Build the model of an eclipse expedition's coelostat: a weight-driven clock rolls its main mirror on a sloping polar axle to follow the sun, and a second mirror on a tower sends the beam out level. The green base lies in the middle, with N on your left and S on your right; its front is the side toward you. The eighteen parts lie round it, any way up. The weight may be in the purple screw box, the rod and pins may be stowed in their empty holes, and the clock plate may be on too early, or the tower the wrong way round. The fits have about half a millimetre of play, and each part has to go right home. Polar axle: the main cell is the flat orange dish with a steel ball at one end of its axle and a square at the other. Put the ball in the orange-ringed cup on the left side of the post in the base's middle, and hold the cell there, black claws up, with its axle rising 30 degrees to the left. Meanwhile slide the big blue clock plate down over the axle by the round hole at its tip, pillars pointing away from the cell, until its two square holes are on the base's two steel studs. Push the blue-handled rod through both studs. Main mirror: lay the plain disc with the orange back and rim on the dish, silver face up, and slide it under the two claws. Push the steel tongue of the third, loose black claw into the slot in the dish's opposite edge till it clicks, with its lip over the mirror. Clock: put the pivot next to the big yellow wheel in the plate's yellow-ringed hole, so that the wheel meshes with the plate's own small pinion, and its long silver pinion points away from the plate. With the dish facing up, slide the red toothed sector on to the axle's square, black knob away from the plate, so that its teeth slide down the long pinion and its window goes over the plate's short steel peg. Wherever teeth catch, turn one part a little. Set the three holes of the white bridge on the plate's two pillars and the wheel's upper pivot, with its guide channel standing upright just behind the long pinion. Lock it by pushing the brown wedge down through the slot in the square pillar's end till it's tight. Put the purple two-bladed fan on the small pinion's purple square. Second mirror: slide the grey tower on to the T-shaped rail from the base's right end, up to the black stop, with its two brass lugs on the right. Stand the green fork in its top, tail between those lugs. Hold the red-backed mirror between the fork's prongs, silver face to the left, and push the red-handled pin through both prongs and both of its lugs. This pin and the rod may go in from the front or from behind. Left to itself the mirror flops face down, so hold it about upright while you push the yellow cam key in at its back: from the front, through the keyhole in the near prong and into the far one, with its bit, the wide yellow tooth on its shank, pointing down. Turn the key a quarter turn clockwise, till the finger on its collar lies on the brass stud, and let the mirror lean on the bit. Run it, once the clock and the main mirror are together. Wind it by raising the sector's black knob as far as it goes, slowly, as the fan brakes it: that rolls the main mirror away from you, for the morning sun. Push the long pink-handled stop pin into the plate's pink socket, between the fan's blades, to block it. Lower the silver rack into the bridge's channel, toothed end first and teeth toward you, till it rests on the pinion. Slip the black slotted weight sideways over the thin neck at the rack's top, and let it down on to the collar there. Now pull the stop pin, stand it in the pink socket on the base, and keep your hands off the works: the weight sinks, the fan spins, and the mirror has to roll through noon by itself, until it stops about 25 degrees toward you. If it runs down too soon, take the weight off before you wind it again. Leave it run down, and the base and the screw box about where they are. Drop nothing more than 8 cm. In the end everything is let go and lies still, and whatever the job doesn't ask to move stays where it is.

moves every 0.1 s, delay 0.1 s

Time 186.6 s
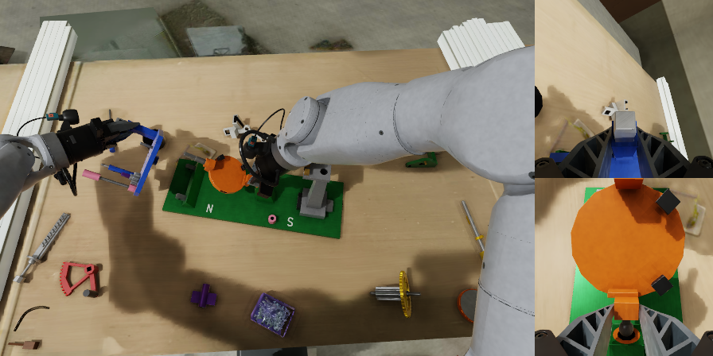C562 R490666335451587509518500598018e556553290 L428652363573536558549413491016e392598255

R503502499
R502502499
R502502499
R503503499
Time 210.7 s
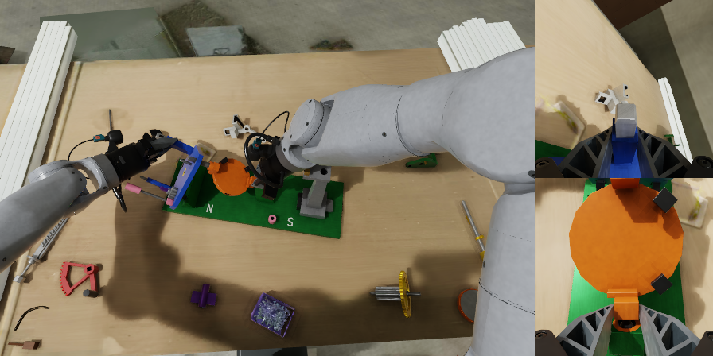C562 R492668334452587508517500599018e556553291 L448663359570533563549413491016e391601253

hold
L499501501
L498502501500499500490
L497502502
L496502503500497500490
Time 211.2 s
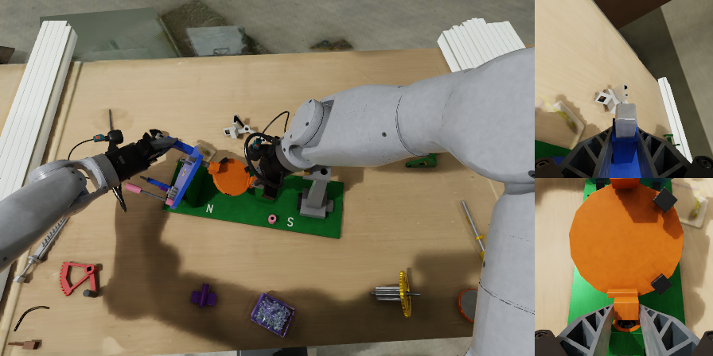C562 R492668334452587508517500599018e556553291 L448663359570533563549413491016e391601253

L495502503
L496502502
L497502501
L496502501
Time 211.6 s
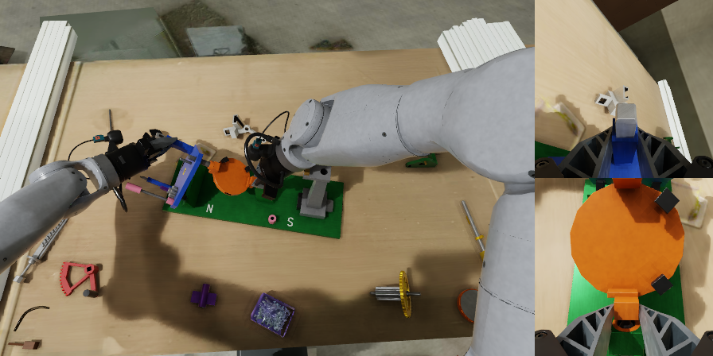C562 R492668334452587508517500599018e556553291 L447663360569533564549413492016e391601253

L497502501
L497502501
L497502501
L497502501
L497502501
L497502501
L497502501
L497502501
R501500500 L498501500500499500490
R501500500499501499490 L498499499500498498490
L498499499
hold
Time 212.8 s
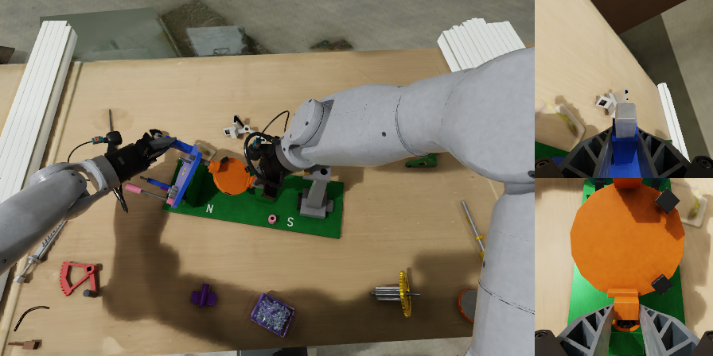C562 R492668334452587508518501598018e556553291 L447663360568532566548412492016e391601253

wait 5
L502500500
L503501500
L504502500
L505502500
L506503499
L507504499
